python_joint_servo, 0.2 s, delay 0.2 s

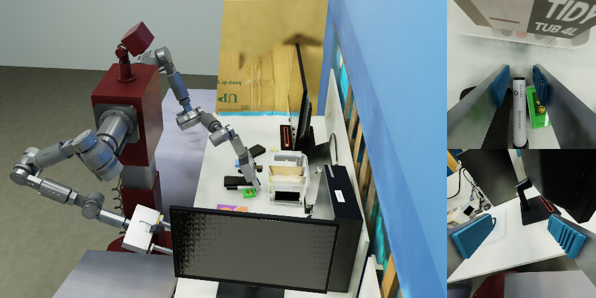R joints 32 -100 84 123 -24 3 -148, 227 -385 163, 93 0 -36, -12 -94 -32, 74. L joints -114 -102 149 -75 6 84 -68, 485 114 22, 41 -2 -91, 13 -99 8, 31. Camera 503 -1498 1314, -9 82 -56, 99 10 0
right.servo_j([0.566, -1.742, 1.464, 2.147, -0.419, 0.049, -2.580])
right.gripper.move(0.074)
left.servo_j([-1.993, -1.782, 2.593, -1.304, 0.097, 1.467, -1.194])
left.gripper.move(0.031)

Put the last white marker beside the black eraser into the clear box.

left.servo_j([-1.978, -1.776, 2.604, -1.324, 0.110, 1.472, -1.204])
left.gripper.move(0.000)
